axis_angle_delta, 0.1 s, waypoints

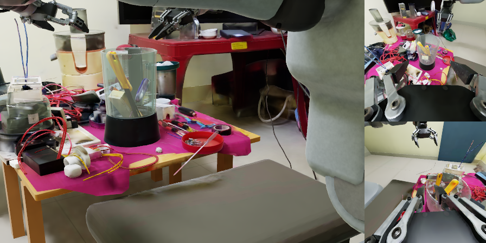R 598 98 290, -21 86 -47, 97 26 4, 26. L 546 338 319, 45 -76 -47, -86 -51 0, 101. Camera -410 625 398, 82 -50 -29, -52 -85 0

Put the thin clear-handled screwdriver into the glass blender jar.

right position: -1.7 -1.5 -0.7; rotation: -0.81 -0.19 0.56 3.0; gripper: 2.5
left position: 0.0 0.0 0.0; rotation: -0.16 -0.10 0.98 0.2; gripper: 10.1
